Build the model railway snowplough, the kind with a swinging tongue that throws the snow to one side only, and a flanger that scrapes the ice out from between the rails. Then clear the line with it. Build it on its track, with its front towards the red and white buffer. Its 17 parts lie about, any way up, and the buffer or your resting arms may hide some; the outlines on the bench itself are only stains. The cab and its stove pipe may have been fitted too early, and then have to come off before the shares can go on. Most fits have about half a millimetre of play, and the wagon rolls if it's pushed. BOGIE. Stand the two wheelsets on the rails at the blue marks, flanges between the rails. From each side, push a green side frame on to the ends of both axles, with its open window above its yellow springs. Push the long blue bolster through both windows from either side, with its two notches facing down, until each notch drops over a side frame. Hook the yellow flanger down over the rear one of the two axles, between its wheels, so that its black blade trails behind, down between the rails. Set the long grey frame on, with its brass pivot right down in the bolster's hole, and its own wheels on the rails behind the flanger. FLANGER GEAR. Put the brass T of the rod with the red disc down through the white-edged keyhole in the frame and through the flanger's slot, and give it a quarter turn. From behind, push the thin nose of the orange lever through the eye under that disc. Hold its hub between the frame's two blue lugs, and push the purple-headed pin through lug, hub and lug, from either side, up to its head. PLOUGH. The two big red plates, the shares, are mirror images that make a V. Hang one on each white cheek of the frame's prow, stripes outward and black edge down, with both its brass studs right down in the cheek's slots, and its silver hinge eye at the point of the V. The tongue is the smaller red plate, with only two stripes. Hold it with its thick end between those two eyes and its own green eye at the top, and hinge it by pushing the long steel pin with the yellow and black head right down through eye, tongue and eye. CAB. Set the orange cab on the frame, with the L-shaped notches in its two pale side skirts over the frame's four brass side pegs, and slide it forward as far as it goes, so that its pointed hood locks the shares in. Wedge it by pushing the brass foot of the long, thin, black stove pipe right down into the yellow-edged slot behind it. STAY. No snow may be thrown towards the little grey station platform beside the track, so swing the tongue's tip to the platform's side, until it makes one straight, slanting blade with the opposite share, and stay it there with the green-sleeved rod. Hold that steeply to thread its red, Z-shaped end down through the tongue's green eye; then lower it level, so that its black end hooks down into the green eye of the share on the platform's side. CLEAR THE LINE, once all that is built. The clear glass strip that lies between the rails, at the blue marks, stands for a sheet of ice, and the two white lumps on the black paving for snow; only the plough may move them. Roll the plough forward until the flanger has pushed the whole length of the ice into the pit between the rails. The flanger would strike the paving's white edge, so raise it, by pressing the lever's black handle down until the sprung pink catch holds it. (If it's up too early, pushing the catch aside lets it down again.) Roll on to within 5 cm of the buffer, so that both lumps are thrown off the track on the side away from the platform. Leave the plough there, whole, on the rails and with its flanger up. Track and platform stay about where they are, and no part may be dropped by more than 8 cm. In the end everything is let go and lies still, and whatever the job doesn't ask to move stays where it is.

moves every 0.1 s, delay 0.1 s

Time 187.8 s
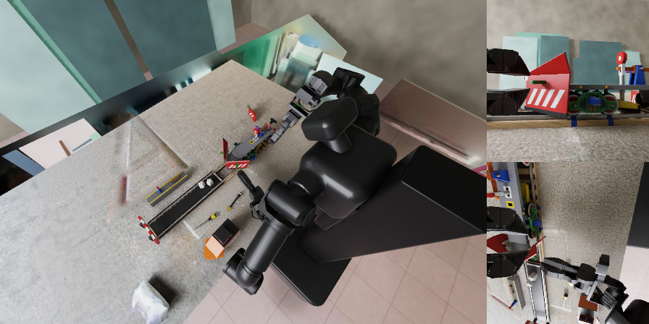C559 R533685390453587482449457426026e629655452 L492725371442500582500600500025e500687250

L488482494492506501531
L479478489485511503514
L464482483473515505505
L454492478462517505500
